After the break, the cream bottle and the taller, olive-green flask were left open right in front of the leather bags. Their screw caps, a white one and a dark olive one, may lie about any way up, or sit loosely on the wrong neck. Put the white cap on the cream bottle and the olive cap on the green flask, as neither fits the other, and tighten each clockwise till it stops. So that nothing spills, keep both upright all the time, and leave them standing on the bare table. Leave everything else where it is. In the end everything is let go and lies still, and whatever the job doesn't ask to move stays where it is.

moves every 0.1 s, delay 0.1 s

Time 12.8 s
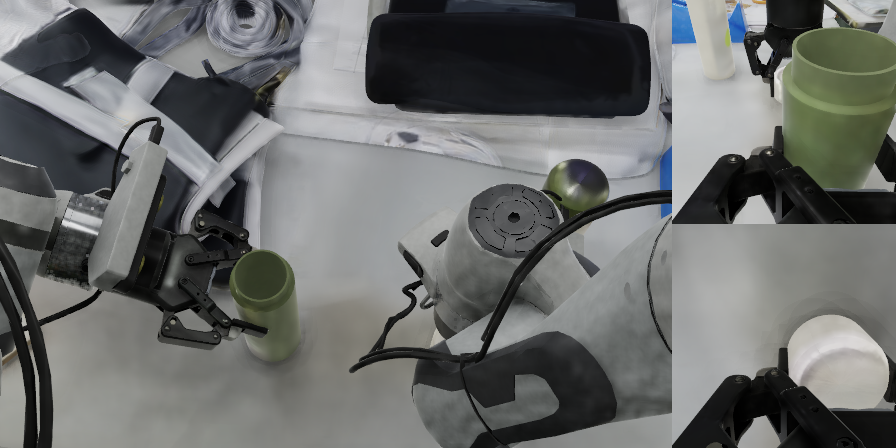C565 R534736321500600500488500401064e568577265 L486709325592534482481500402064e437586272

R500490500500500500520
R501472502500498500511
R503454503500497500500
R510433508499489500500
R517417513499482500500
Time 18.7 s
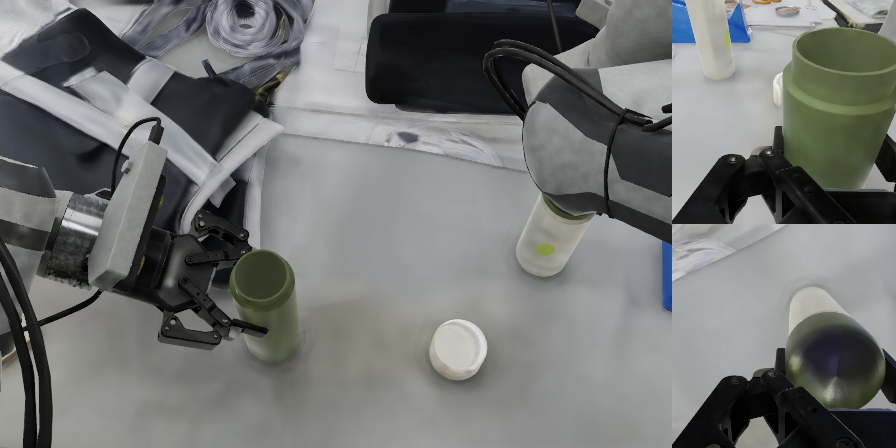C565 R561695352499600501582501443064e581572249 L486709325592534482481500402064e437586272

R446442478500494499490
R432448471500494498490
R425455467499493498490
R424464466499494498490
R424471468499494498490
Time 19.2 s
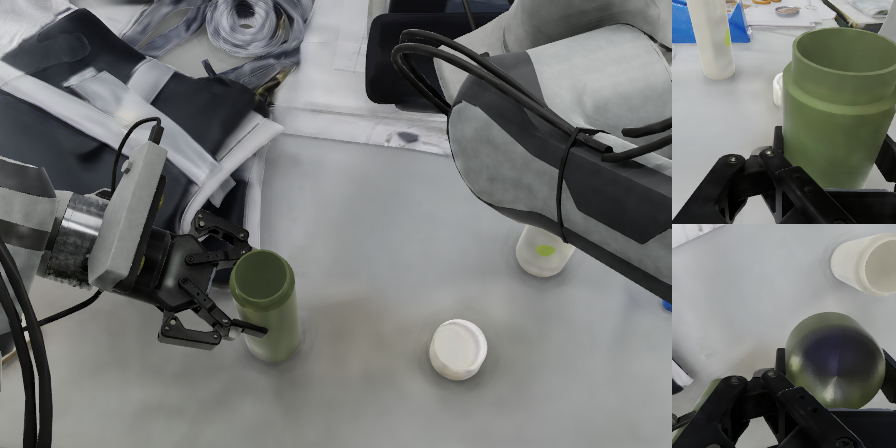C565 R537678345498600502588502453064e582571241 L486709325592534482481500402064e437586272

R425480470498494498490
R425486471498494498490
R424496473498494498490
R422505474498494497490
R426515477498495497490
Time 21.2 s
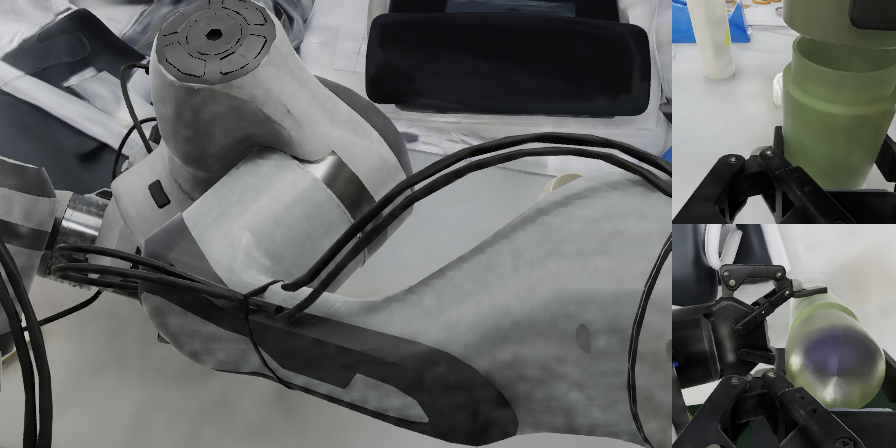C565 R482686325499600501596502472064e566574252 L486709325592534482481500402064e437586272

R503500501
R502500501
hold
hold
hold
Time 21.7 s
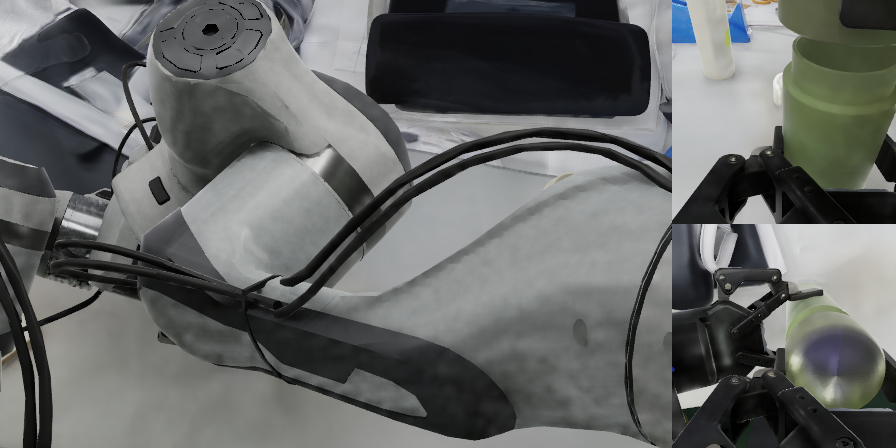C565 R482686326500600500596500471064e565574253 L486709325592534482481500402064e437586272

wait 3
R500503499
R500506499
R501509499
R501512499
R500514500
R500516500
R499518501
R499518501
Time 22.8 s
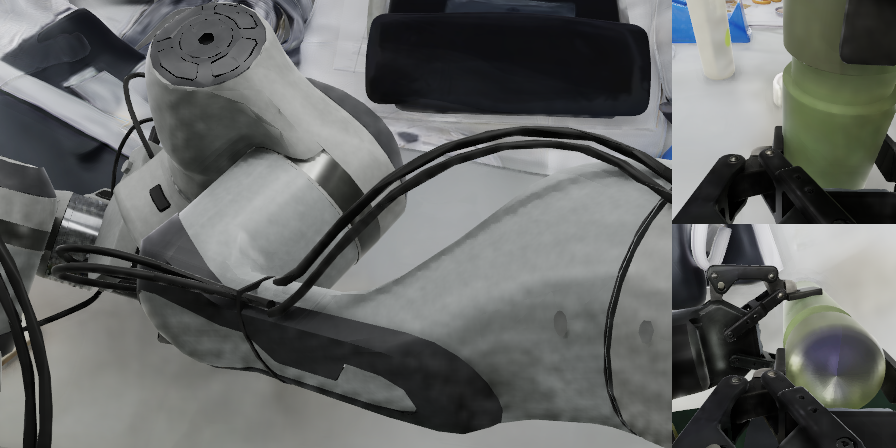C565 R483690325501600499596498472064e564575254 L486709325592534482481500402064e437586272

R500517501
R500516500
R500511500502506502490
R500508500503512502490
R500508500503523502490
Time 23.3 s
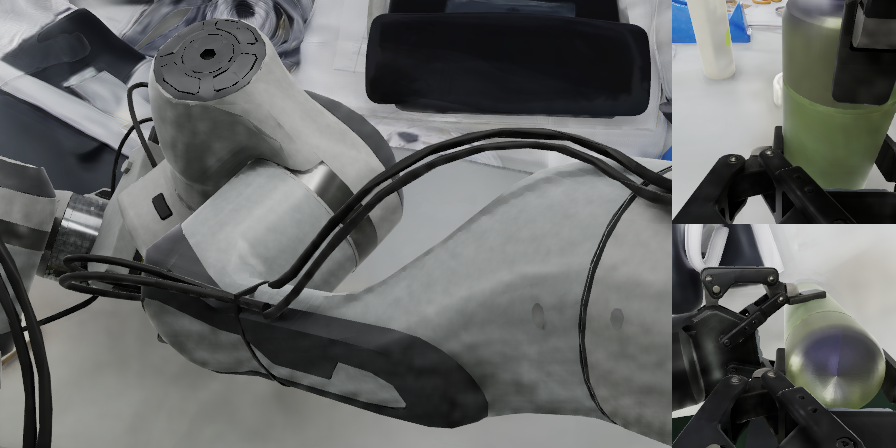C565 R482693325501600498595498470065e563576256 L486709325592534482481500402064e437586272

R500508500502532501490
R501508500502539501490
R501508500502543501490
R501508500502545501490
R501508500502546501490
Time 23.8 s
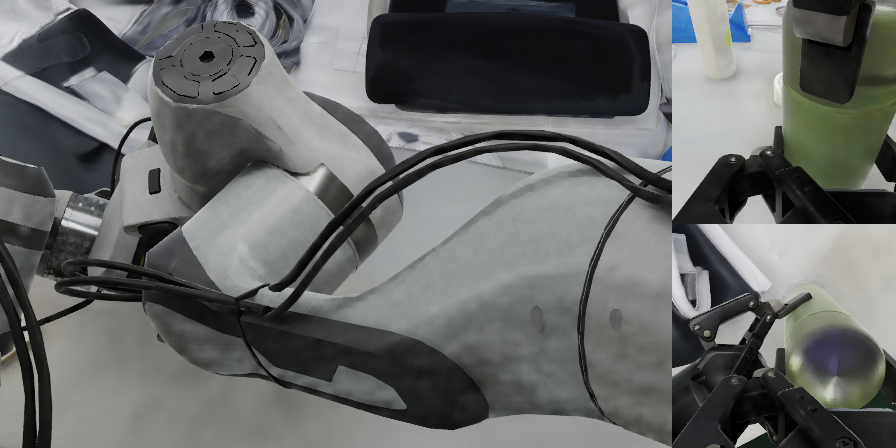C565 R482693326501600499574499432065e563576256 L486709325592534482481500402064e437586272

R501508500502547501490
R501508500502547501490
R501508500502547501490
R501507499501547501490
R501507499501547501490
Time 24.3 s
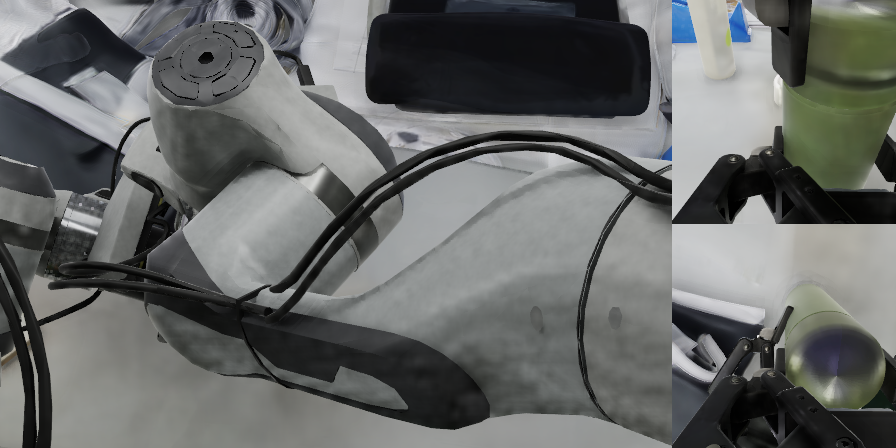C565 R482693326501600499522499403065e563576256 L486709325592534482481500402064e437586272

R502506499501548500490
R502506499501548500490
R502505498501548500490
R502504498501548500490
R502504498501549500490
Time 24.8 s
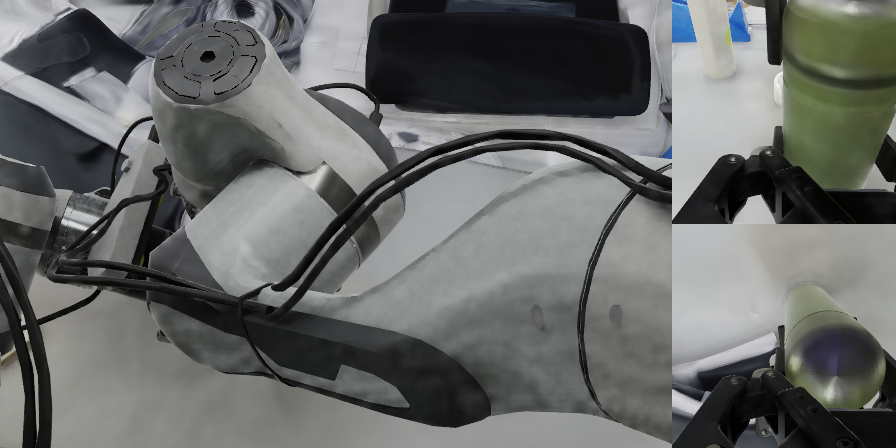C565 R482693326501600500459500409065e563576256 L486709325592535482481500402065e437586272

R500500500500500500490
R500500500500500500490
R500500500500496500490
R500500500500496500490
R500501500500503500490
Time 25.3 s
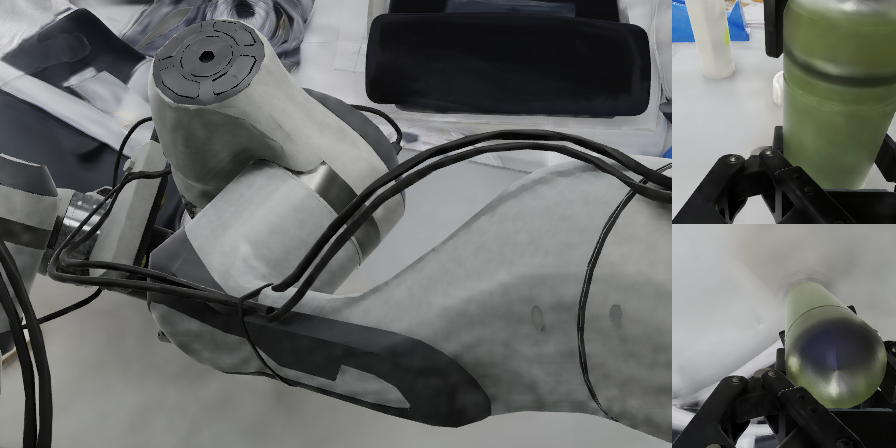C565 R482693327501600500446500416064e563576256 L486709325592535482480500402065e437586272

R501501500500510500490
R501501500500515500490
R501501500500519500490
R501501500500517500490
R501501500500512500490
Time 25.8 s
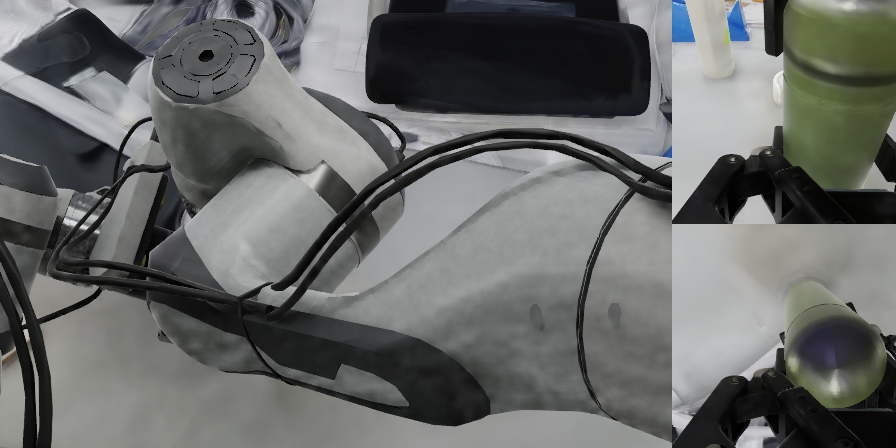C565 R481693327500600500439500421064e562576256 L486709325592535482480500402065e437586272

R502501499500509500490
R502501499500507500490
R502501499500507500490
R502501499500506500490
R502501499500505500490
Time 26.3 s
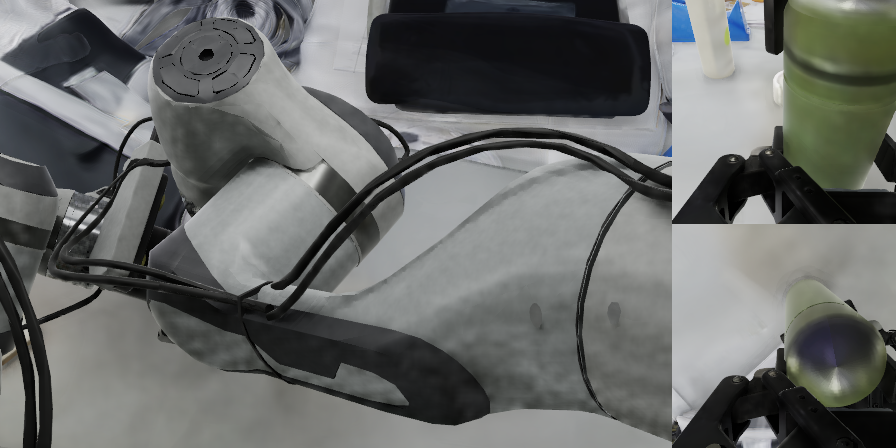C565 R481693327500600500434501425064e562576256 L486709325592535482481500402065e437586272

R501501498500503500490
R501501498
R501501498
R501501498
R501501498
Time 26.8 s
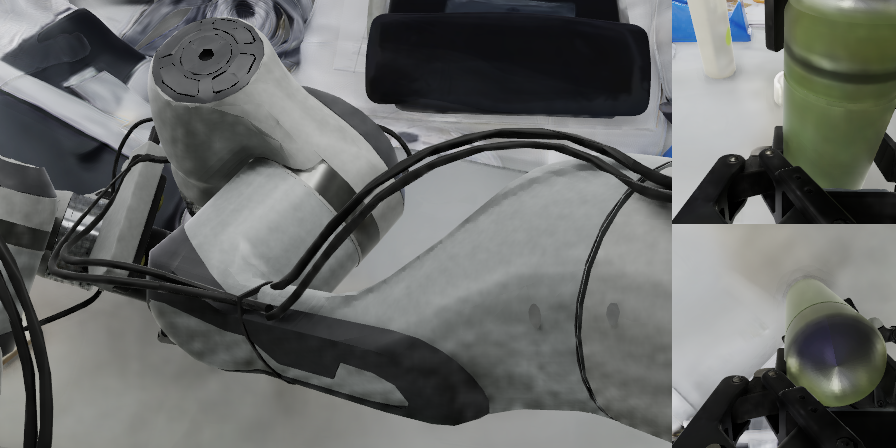C565 R481693327501600500432501427064e562576256 L486709325592534482481499402065e437586273

R501501498
R501501498
R501501498
R501501498
R501501498
R501501498
R501501498
R501501498
R501501498
R501501498
R501501498499499500524
R501501498499499500524
R501501498499499500524
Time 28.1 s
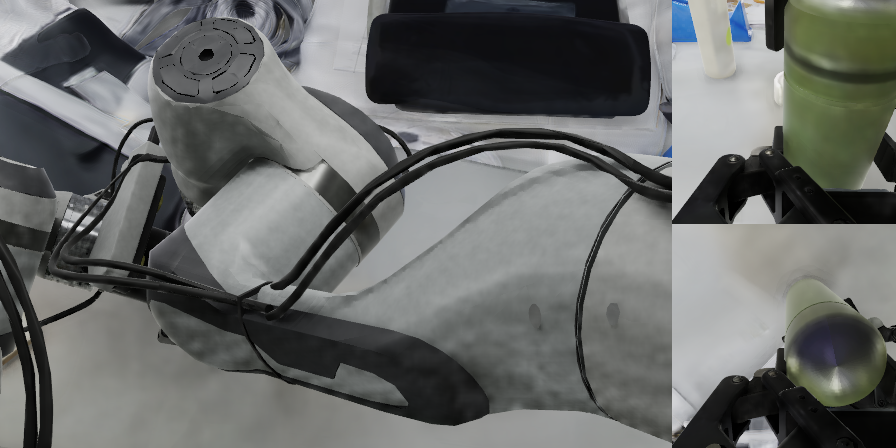C565 R482694327501600500432501427067e562576256 L486709325592534482482499402065e437586273

R499499500500499500517
R496495503501499501508 L502499499
R495493504 L502499499
R495494504 L502499499
R496495504 L502499499
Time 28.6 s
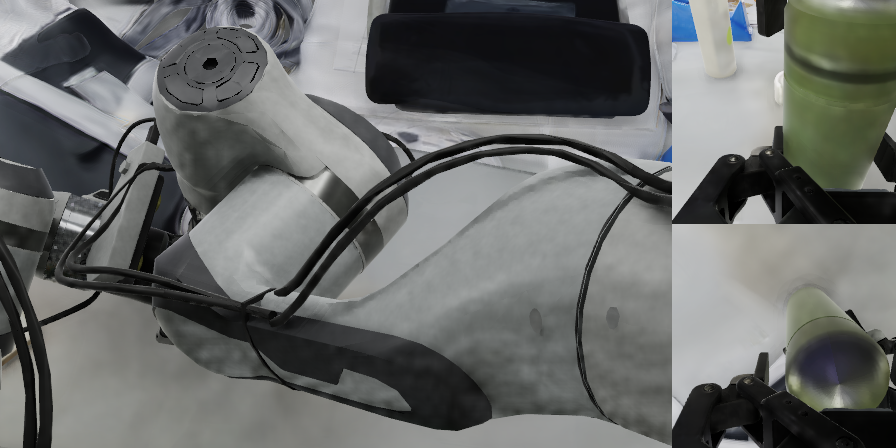C565 R483694326501600500432501427087e563576256 L485709325592534483482499402065e437586273

R497498503 L502499499
R498500502 L502499499
hold
hold
R500501500
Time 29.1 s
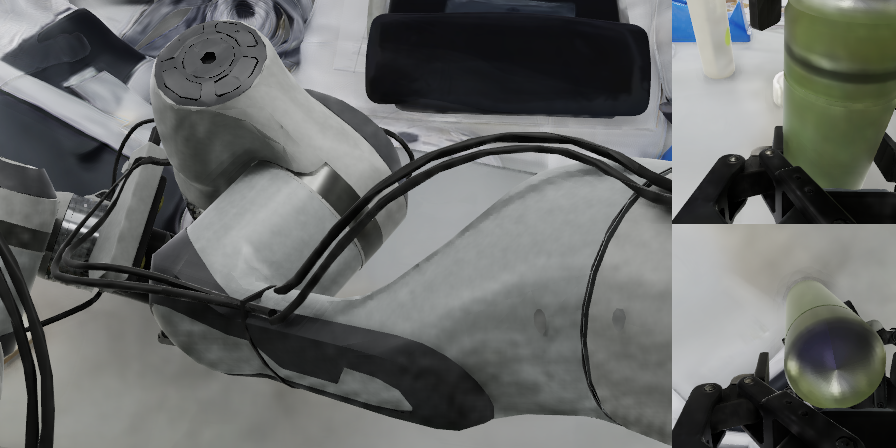C565 R482693327501600500432501427087e563576256 L486709325592534482481499402065e438586273

R500500500
R502500498
R504499497
R504499496499500501500
R505498495
R505498495
R506499495
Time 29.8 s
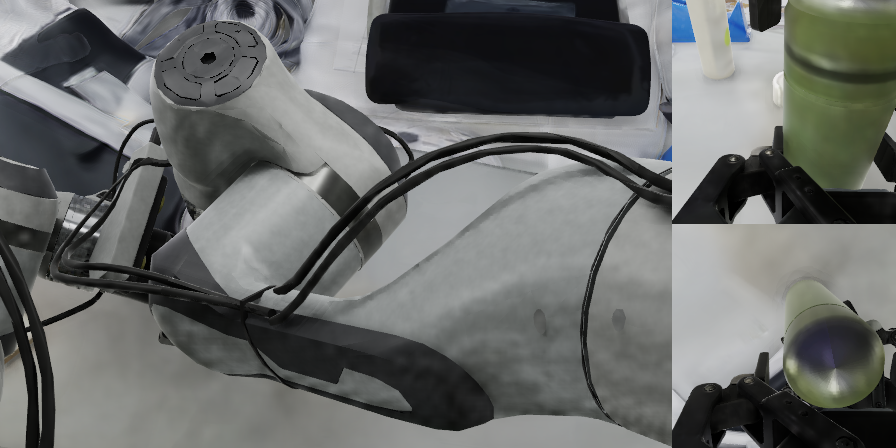C565 R482693326501600500432501426087e563575255 L486709325592534482481499402065e438586273

R506499495
R506499495
R506500496
R506500496
R505500497
R504499498
R503500500500501500460
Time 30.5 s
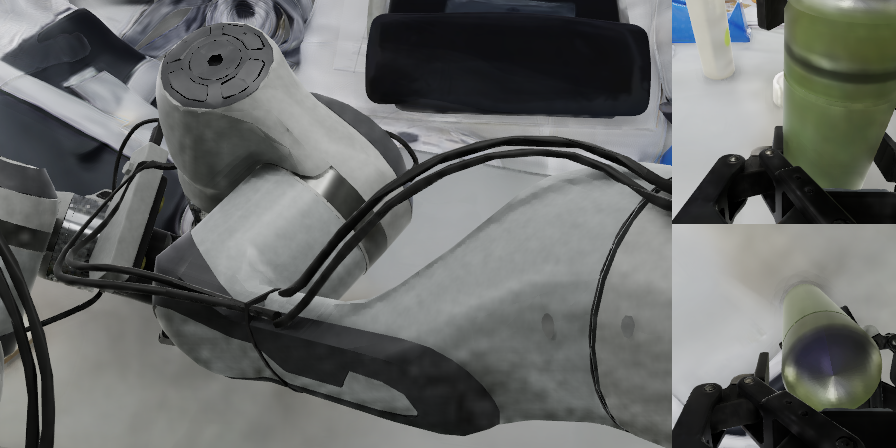C565 R483693325500600499432500426087e564575255 L486709325592534482481500402065e438586272

R501500501500500500460
R500501501500500500460
R499501501500500500460
R499501501500500500460
R499502501500500500460
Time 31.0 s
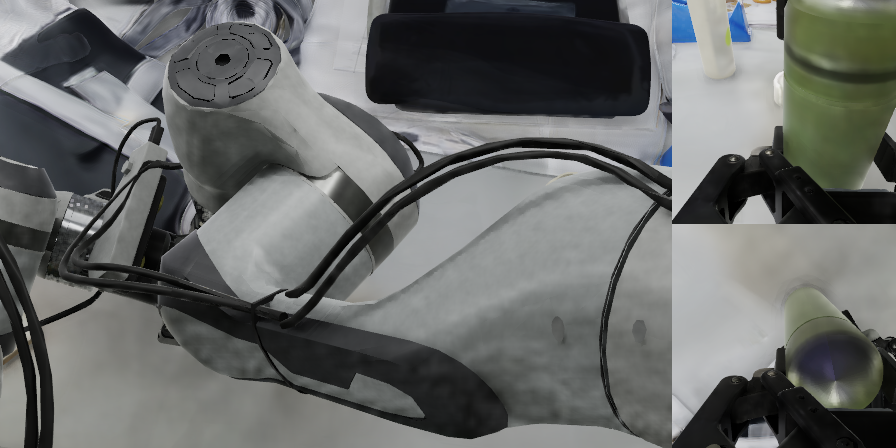C565 R484693325500600499432500427064e564575254 L486709325592534482481500402065e437586272

R499502501500500500460
R499502501
R499502501
R499502501
R499502501
R499502501
R499502501
R499502501
R499502501
R499502501
R499502501
R499502501
R499502501
R499502501
R499502501
R499502501500507500490
R499503500500514500490
R499503500500519500490
R499503501500523500490
R500503501500519500490
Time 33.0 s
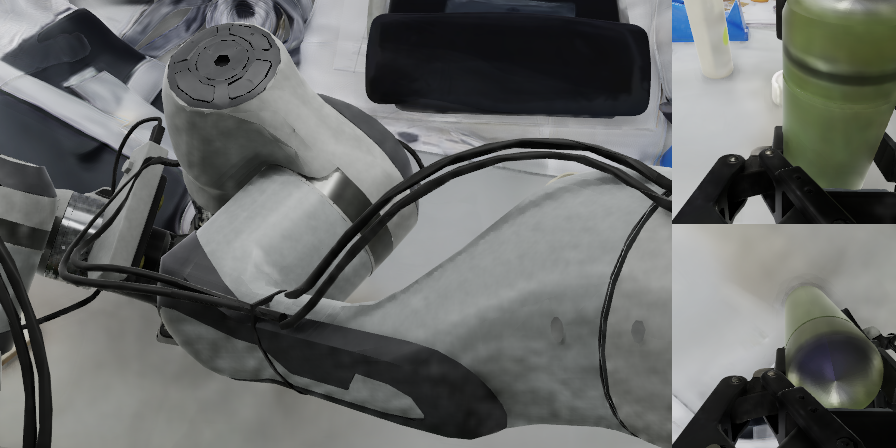C565 R483693325500600500427499432064e564575254 L486709325592535481480500402065e437586272

R500503500500514500490
R500503500500510499490
R500503500500508499490
R501503500500508499490
R501503500500507499490
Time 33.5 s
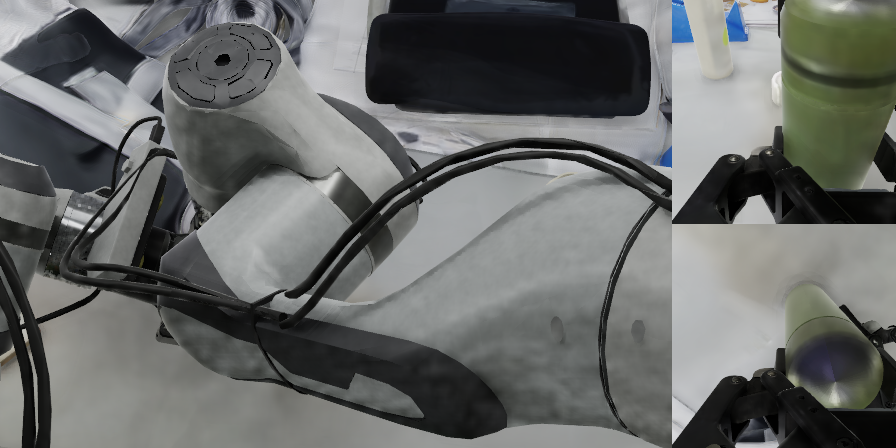C565 R483693325499600500422499438064e564575254 L486709325592535481480500402065e437586272

R501503500500507499490
R501503500500507499490
R501503500500506499523 L501500501500499499524
R501503500500506499523 L501500501500499500524
R501496500500506499523 L495498502500500500524
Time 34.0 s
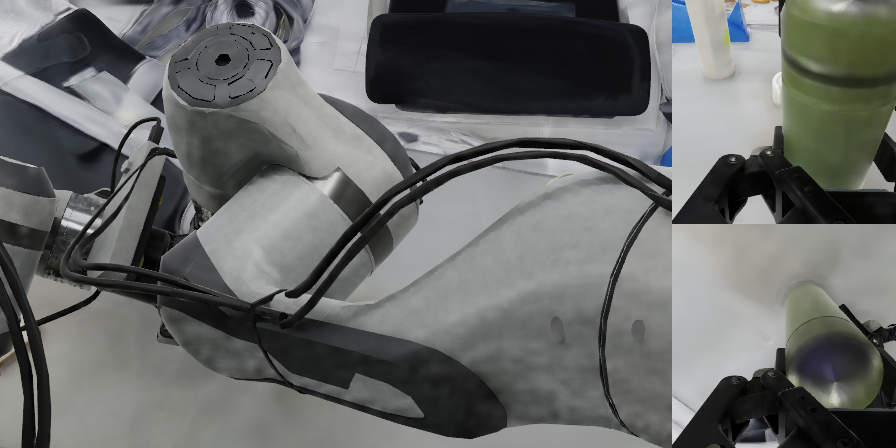C565 R483693325499600500421499439068e564575254 L486709325592534482481500402068e437586272

R500489499500505499516 L487499502501501501517
R501469499501503500508 L471496506501502502508
R504452499 L456493509501503503500
R517441496500504499500 L448485520501509504500
R529435492500505499500 L446479532501515504500
